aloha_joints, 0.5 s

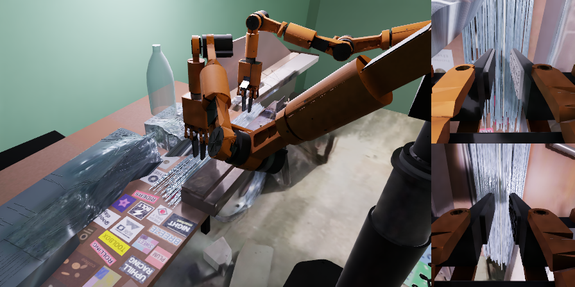R joints 162 -100 -92 -31 -2 102 -88, 607 -164 47, 1 0 -100, 99 13 1, 16. L joints -133 -93 136 -76 -29 107 34, 556 196 48, 1 -1 -100, -99 -15 -1, 17. Camera 96 718 550, 50 -66 -56, -80 -61 0
[-2.316, -1.621, 2.365, -1.326, -0.498, 1.874, 0.590, 0.23, 2.828, -1.749, -1.599, -0.533, -0.033, 1.784, -1.535, 0.22]

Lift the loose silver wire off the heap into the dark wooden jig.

[-2.290, -1.620, 2.376, -1.297, -0.479, 1.826, 0.603, 0.26, 2.812, -1.746, -1.606, -0.492, -0.028, 1.727, -1.533, 0.25]
